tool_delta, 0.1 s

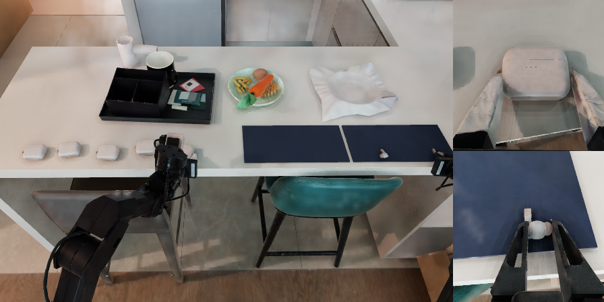R 638 736 569, 3 42 91, 100 0 -4, 23. L -120 736 565, 12 42 90, 99 0 -13, 60. Camera 749, 1 79 62, 100 -1 0

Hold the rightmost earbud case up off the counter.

R508500492504499497477 L511501495495502501460
